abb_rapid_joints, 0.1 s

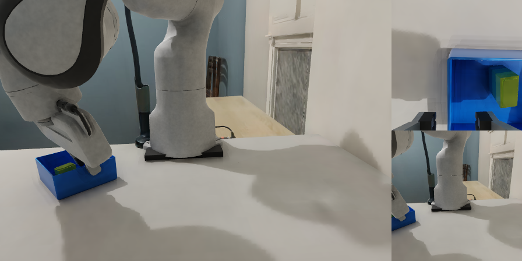R joints -131 -38 108 -166 67 132 3, 164 -169 48, -22 23 -95, -75 -66 1, 35. Camera 601 -3 233, -95 5 -30, 6 100 -3
MoveAbsJ [-130.9,-38.2,107.8,-165.6,66.7,132.4,3.3], vmax, fine, tool0;
g_MoveTo 35.5;

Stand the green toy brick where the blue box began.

MoveAbsJ [-124.7,-37.4,98.9,-167.1,62.1,129.9,5.0], vmax, fine, tool0;
g_MoveTo 41.5;
